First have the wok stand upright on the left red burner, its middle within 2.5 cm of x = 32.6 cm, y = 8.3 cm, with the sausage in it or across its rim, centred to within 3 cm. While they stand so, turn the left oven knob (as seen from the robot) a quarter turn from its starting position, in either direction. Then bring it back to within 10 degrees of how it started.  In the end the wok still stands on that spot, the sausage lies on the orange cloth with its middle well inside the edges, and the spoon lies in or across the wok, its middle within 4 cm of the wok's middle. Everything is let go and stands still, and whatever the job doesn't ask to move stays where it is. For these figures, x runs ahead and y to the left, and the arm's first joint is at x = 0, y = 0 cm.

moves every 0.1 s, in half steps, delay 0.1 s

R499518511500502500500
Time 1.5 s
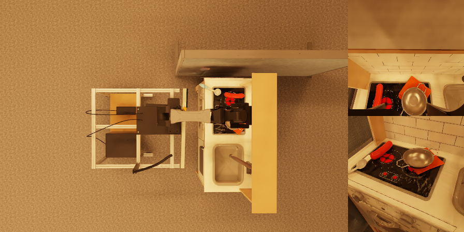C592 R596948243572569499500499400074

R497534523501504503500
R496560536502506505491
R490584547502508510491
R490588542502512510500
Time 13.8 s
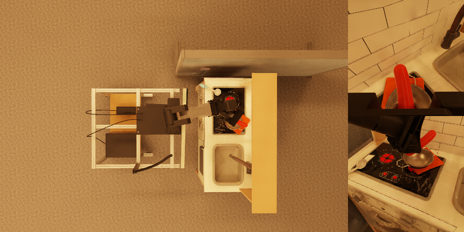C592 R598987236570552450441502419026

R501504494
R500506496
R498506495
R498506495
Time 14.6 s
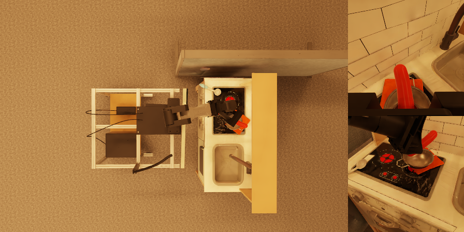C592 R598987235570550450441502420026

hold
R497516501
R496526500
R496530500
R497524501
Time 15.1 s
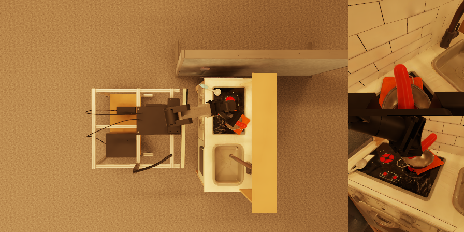C592 R597989235570550449441502420026

R504514502
R506510501
R506510501
R504508500
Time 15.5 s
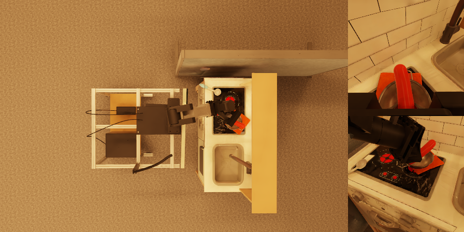C592 R596994234569551449441501420026

R504508502
R504506502
R504504502501500498514
R502504501500498500512
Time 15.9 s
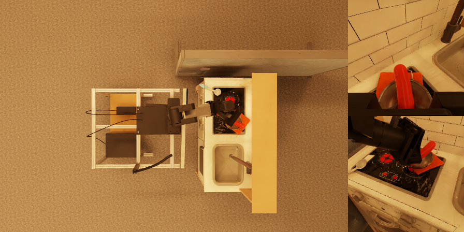C592 R596996234570550449441502420028

R502502501500498500508
hold
hold
hold
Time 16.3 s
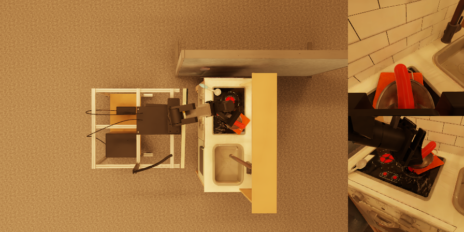C592 R597996234570550449441501419037

hold
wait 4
R497482505
R495462506
R485450513505500507500
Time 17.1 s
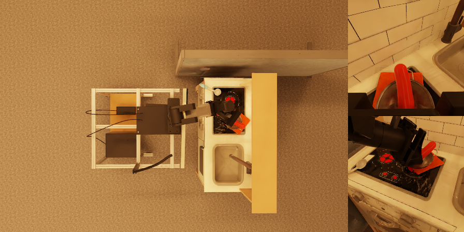C592 R596996234570550449441501419037

R481438520510500512500
R471456528518500522505
R455484536523498534505
R452508530519498534500
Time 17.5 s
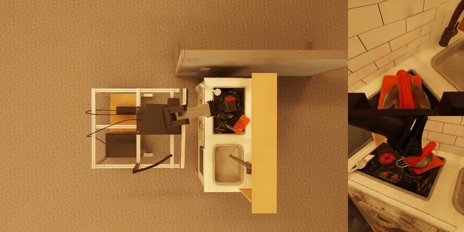C592 R595987236568555451441502420040

R446518529518498536500
R450512529517498533500
R460502531518498527500
R473494527515500519500
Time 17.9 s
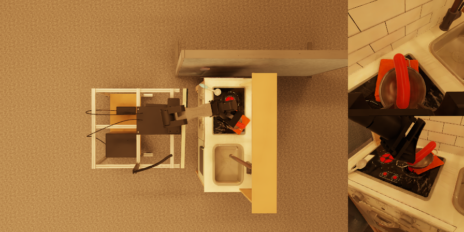C592 R588990239558569457441498419042

R475496523514500516506
R476496522513500515506
R478494522513500515500
R480492522511500514500
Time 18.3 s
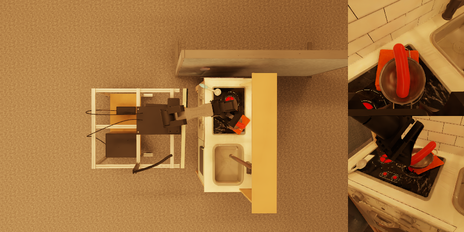C592 R585991241551577461442498419048

R483492521511500514500
R485494517510500512500
R491494513507502508500
R495492511504502504500
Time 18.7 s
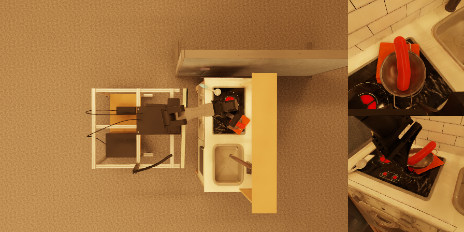C592 R583991243547581465443498418048

R500490509
R503488508
R504486506
R504488506
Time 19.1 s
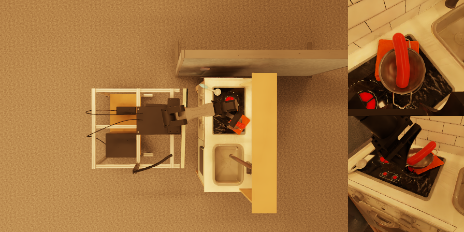C592 R582991243545582465442497418048

R502494505
R498498504
hold
hold
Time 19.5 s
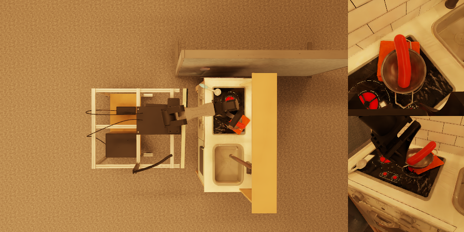C592 R582990244545582466442498419048

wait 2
R508508497
R513516497
R515520496
R513522495
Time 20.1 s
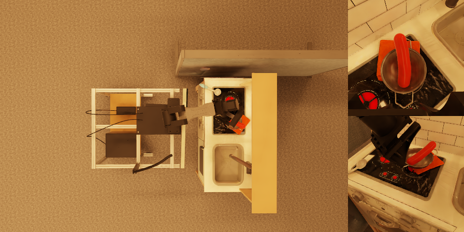C592 R582991244544583466442498419048

R512522495
R507524495
R503528495
R496532494
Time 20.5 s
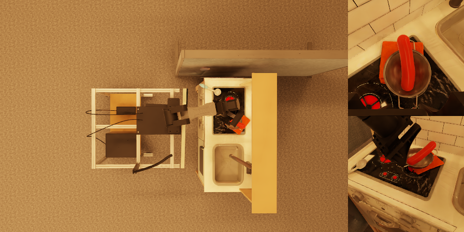C592 R584992245546582466442499419048

R496532494
R496526494
R496520494
R496516494
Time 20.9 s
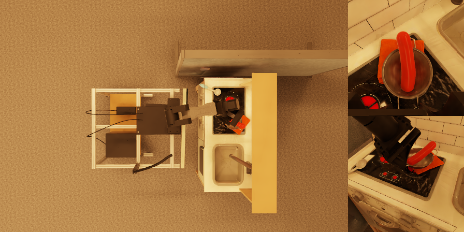C592 R584995245546582466442499419048

R496516494
R495516493
R493516492
R493514492
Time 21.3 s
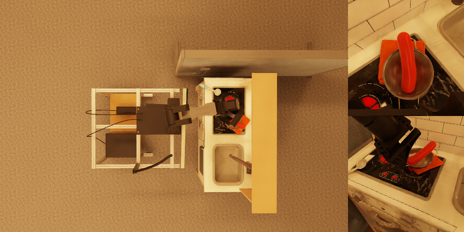C592 R585995245546582466442500419048

R496508494
R502502496
hold
hold
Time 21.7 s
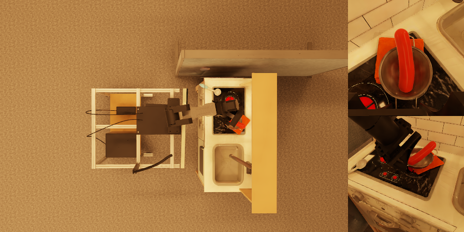C592 R584997244546582466442498418048

hold
R498500499500500500495
R498500499500500500495
R498500499500500500492
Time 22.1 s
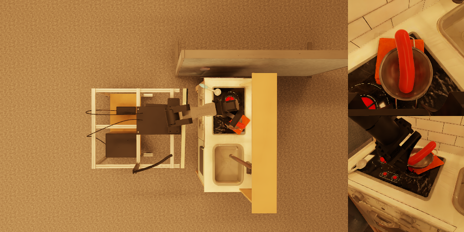C592 R584997244546582466442499418043

R498500499500500500492
R500500500500500500492
R500500500500500500492
R500500500500500500495
